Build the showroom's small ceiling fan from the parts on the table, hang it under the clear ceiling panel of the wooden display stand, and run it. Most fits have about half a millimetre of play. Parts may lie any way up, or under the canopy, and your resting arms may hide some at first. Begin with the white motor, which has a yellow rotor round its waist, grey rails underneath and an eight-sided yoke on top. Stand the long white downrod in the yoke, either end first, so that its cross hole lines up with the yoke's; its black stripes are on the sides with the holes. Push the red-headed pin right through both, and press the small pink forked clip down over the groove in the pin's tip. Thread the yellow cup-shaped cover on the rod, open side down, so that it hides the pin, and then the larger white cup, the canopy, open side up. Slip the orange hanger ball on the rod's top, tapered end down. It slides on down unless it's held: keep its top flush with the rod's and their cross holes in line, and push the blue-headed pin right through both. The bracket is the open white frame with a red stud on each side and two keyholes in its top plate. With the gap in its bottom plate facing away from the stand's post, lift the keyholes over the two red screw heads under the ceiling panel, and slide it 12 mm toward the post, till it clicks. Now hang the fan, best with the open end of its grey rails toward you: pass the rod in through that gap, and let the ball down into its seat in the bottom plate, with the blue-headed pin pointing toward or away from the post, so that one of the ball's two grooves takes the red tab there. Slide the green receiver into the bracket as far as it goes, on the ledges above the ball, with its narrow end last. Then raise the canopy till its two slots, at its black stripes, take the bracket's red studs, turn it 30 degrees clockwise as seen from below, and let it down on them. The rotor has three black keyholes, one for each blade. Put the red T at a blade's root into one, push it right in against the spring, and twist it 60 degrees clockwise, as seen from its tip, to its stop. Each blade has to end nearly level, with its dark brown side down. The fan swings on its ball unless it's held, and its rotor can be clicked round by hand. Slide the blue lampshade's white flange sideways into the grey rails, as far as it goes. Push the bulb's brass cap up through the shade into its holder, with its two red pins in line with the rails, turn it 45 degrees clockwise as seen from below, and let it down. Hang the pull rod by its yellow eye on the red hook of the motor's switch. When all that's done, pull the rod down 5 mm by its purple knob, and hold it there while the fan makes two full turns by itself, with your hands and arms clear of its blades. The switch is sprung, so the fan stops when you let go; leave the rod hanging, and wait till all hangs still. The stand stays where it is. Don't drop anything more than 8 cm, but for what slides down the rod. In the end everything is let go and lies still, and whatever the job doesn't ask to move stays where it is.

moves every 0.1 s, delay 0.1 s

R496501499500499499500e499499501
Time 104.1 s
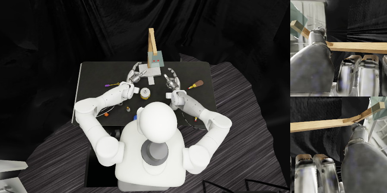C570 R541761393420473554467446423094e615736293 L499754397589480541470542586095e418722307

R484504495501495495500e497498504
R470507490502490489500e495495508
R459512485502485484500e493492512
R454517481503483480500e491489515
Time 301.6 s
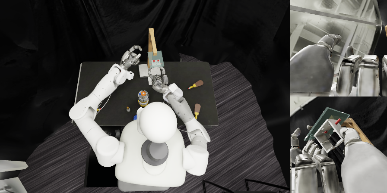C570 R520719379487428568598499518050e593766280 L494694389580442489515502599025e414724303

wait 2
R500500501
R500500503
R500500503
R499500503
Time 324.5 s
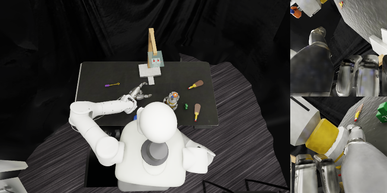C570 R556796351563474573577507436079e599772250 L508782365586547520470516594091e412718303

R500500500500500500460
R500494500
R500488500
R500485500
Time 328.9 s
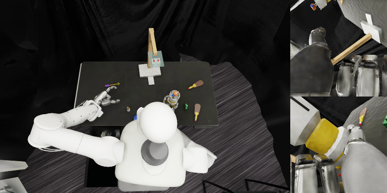C570 R556787351563474573577506436079e601772247 L453760346586547519471516594091e397674273

hold
hold
hold
hold
R497488510503496500490e503499505
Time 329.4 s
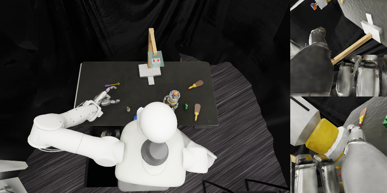C570 R556787351563474573577506436079e601772248 L452759346586547519471516594091e397674273

R489460528508489500490e508495516
R485440536512484499490e512492522
R488451526510487499490e510493517
R495480509504495499490e504497507
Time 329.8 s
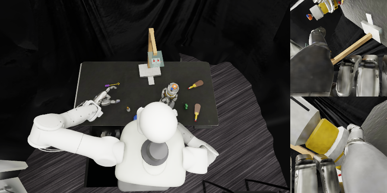C570 R551770361549465579587513452079e604770254 L452759346586547519471516594091e397674273

R499497501
hold
hold
hold
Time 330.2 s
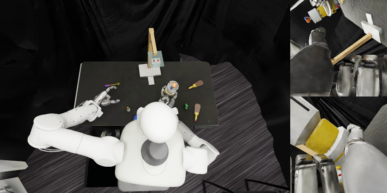C570 R550767362547463580588514455079e605769256 L452759346586547519471516594091e397674273

R497500503499498500490e501499503
R487496510499492499490e504496510
R475490517500485497490e508492520
R467486521500479496490e511487527
R463484521499475496490e513481532
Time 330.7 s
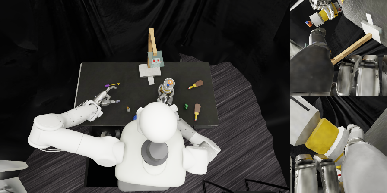C570 R542764367531463587595511471079e607766262 L452759346586547519471516594091e397674273

R463483518498473496490e515476534
R467482515498473497490e515473532
R474480511497474497490e514470529
R481480505495476498490e514469524
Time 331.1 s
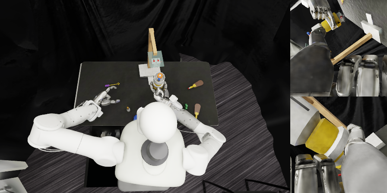C570 R526757374491466593599505512079e612756275 L452759346586547519471516594091e397674273

R489481503494480499490e513470519
R494483501495484499490e511474514
R498485500496488500490e508480509
R501491500498493501490e505488505
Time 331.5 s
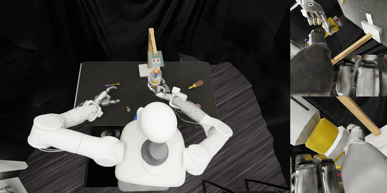C570 R521750374463474589592505539079e617744283 L452759346586547519471516594092e397674273

R501496500e502495501
hold
hold
hold
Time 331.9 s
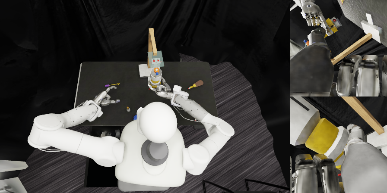C570 R522748374460474588590506543079e618742285 L452759346586547519471516594092e397674273

hold
L501499501e499501500
L504497504501499499500e500502501
L507495507501499498500e501502504
L509492510501500497500e501502506
L512489513502500497500e502502507
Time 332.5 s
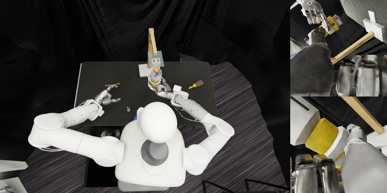C570 R522748374460474588590506543079e618742285 L455757348587544520470516594092e397675274

L516487515503500496500e502503509
L518485517502500495500e503504510
L521483517502500494500e503504511
L524480518503500493500e503505512
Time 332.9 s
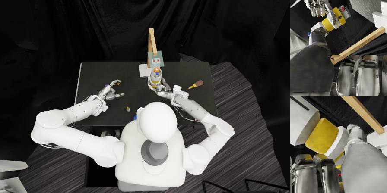C570 R522748374460474588590506543079e618742285 L462751355590537522472514595092e398676278

L525478518502499492500e503506512
L527477517502499490500e504507513
L528475517502500490500e504508513
L528473516501500489500e503509512
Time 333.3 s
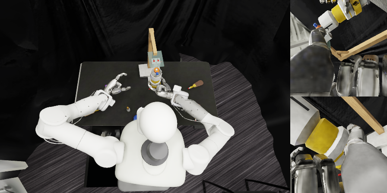C570 R522748374460474588590506543079e618742285 L474740364594523524473514595092e399679283

L528472515500499488500e503510512
L526471513500499488500e504510512
L524470512500499487500e503511511
L522470512500499487500e503513510
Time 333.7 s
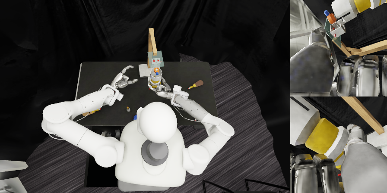C570 R522748374460474588590506543079e618742285 L486726370597504525475517595092e401683288

L519471511499499487500e503513509
L516471509498499487500e503512508
L513472508498499487500e502512507
L510473508499498488500e502512506
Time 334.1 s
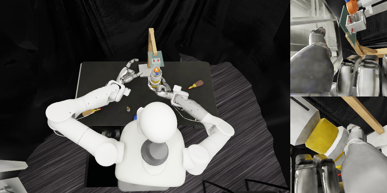C570 R522748374460474588590506543079e618742285 L494712375595484526478523595092e402688292

L507475508499498489500e502512505
L504478507498499489500e501511504
L502481506498499490500e501509503
L501483505498499492500e501508502
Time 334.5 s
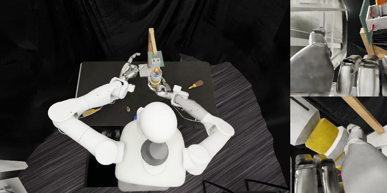C570 R522748374460474588590506543079e618742285 L497702378591468528480528594092e402693294

L500487504499499494500e500506501
L499492503499499496500e500505501
L499495501e500503500
Le500501500
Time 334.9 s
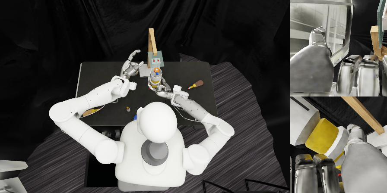C570 R522748374460474588590506543079e618742285 L497696380587461529482531593092e403695295

hold
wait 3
R500500504
R500499508
R498499508499500500490
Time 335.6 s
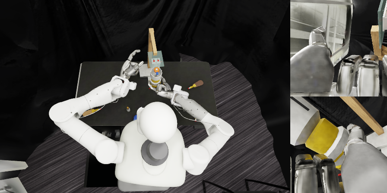C570 R522748376460474588590506543079e618742285 L497696380587461530482531593092e402696295

R498499508
R499500506
R499500504
R499500504
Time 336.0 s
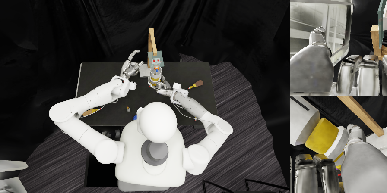C570 R522748379460475588590507542079e616742287 L497696380587461530482531593092e402696295

R499500503
R499500502e496506499
R499500503e496507499
R499501503
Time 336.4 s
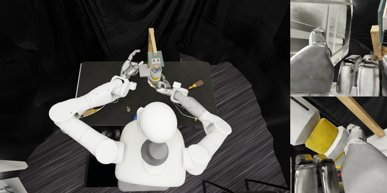C570 R521747380460475588590507543079e615743288 L497696380587461530482531593092e402696295

R499500503
R499501503
R499500503
R499500502
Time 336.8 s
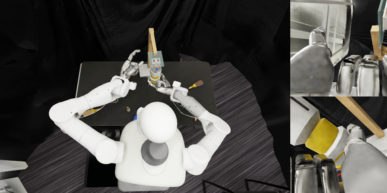C570 R521748382460475588590507542079e614743288 L497696380587461530482531593092e402696295

R499500502
R499500503
R498500504
R499500502e496506499
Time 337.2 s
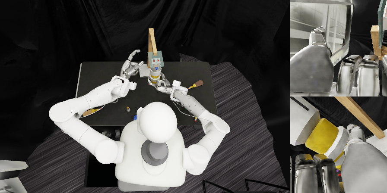C570 R521748383460475588590507542079e613744289 L497696380587461530482531593092e402696295

R499500502e496507498
R499502503
R499501502
R499500502
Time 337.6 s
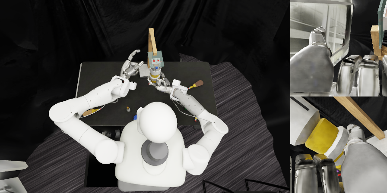C570 R521748384460475588590507542079e612745289 L497696380587461530482531593092e402696295

R499500503
R499500502
R499501501
R499502501
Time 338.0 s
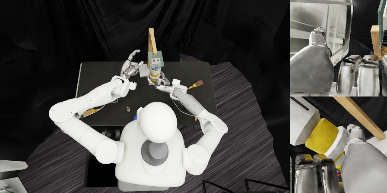C570 R521748386460475588590507542079e611745290 L497696380587461530482531593092e402696295

R499502500
R499502499e497506497
R499503499e497507497
R499504500
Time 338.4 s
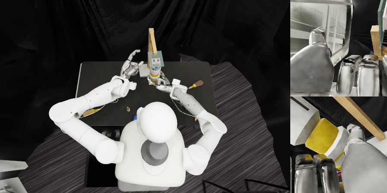C570 R521748386460475588590507543079e610746290 L497696380587461530482531593092e402696295

R500503500
R499503499
R499502499
hold
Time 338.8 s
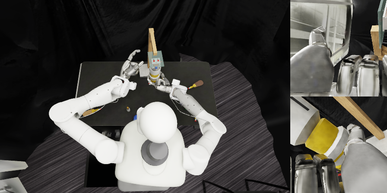C570 R520749386460475588590507543079e610747289 L497696380587461530482531593092e402696295

hold
hold
R500501500500500500517
R500500500500500500517
R500500500500500500514
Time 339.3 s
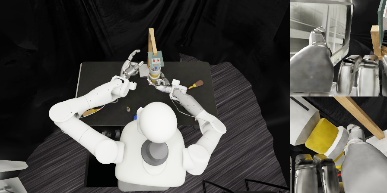C570 R520749386460475588590507543084e610747289 L497696380587461530482531593092e402696295

hold
hold
hold
hold
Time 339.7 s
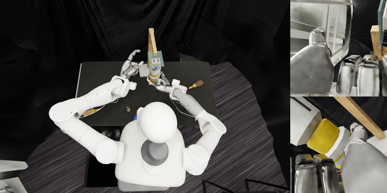C570 R520749386460475588590507543090e610747289 L497696380587461530482531593092e402696295

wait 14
R506501491e507499492
R517501471e523496476
R524500457e532492464
R519500465e525491470
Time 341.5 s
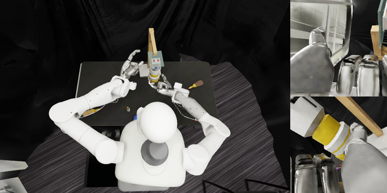C570 R525749377460474588590507543090e615746284 L497696380587461530482531593092e402696295

R509501486e510495487
R503500498
R500500500
hold
